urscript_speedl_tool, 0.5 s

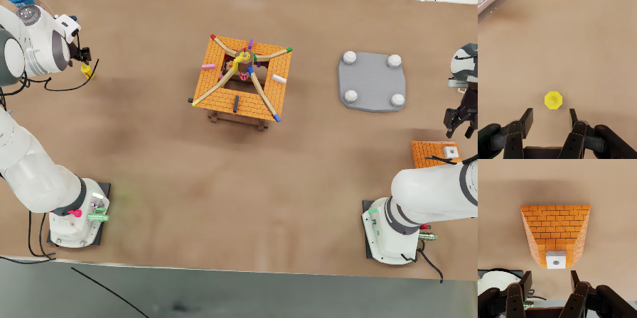R 741 1047 480, 0 87 -49, 100 1 1, 58. L -570 1096 785, -4 96 26, 99 0 14, 54. Camera 1205, 2 94 35, 100 -2 0

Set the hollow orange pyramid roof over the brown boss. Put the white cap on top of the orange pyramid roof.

speedl(in_tool([-0.002, 0.003, 0.025, 0.01, 0.00, 0.00]), a=5) # right
rq_move(84) # right
speedl(in_tool([0.003, 0.001, 0.025, 0.00, 0.00, 0.00]), a=5) # left
rq_move(98) # left
